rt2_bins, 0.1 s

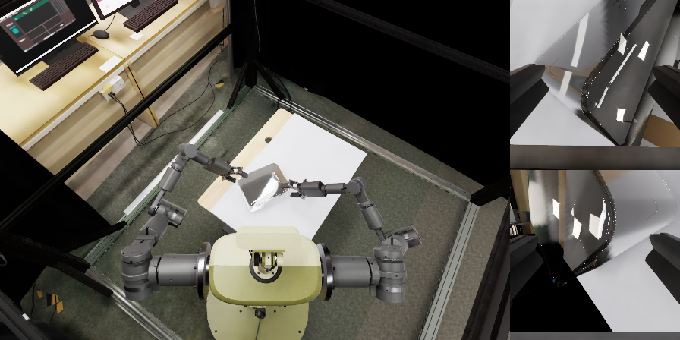R 427 -128 102, 21 77 -60, -16 -58 -80, 78. L 492 94 94, -10 -74 -66, -7 -66 75, 78. Camera -118 39 1387, 46 -1 -89, 1 -100 1

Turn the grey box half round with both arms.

0 127 131 128 128 127 125 0 131 125 128 128 127 126 0
